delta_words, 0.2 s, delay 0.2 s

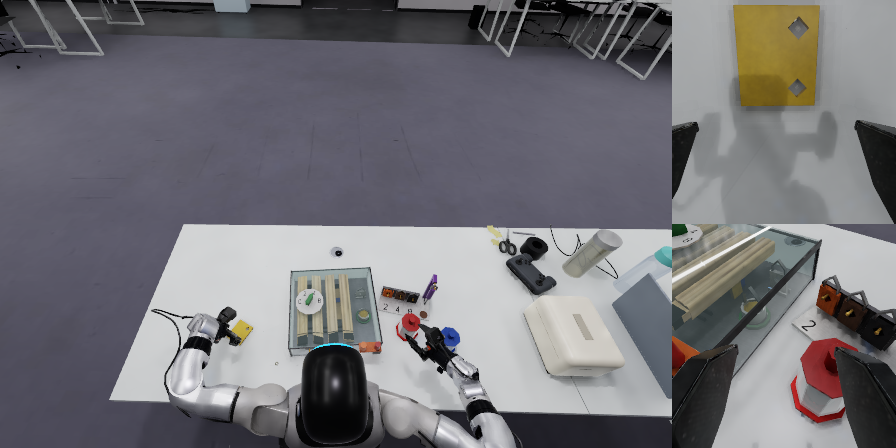R 246 873 329, -50 40 77, 84 0 55, 49. L -327 963 349, 12 97 20, 87 -1 -50, 84. Camera 1027, 1 76 65, 100 -2 0

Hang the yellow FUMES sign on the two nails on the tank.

R right 0 tipaway 0 open 1 L right 3 down 17 away 4 tipaway 0 open 1
